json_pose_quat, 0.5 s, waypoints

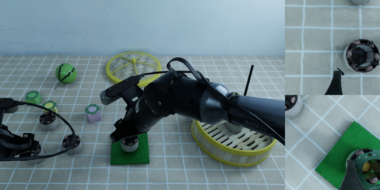R 363 49 87, 36 34 -87, 69 -73 0, 42. L 308 299 83, 48 -1 -88, -1 -100 0, 63. Camera 11 20 514, 75 -1 -67, -1 -100 1
{"right": {"position": [0.363, 0.049, 0.087], "rotation": [0.094, -0.899, -0.358, -0.235], "gripper": 0.042}, "left": {"position": [0.308, 0.299, 0.083], "rotation": [0.002, 0.968, -0.006, 0.249], "gripper": 0.063}}

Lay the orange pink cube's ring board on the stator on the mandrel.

{"right": {"position": [0.364, 0.052, 0.069], "rotation": [0.091, -0.900, -0.360, -0.229], "gripper": 0.035}, "left": {"gripper": 0.064}}
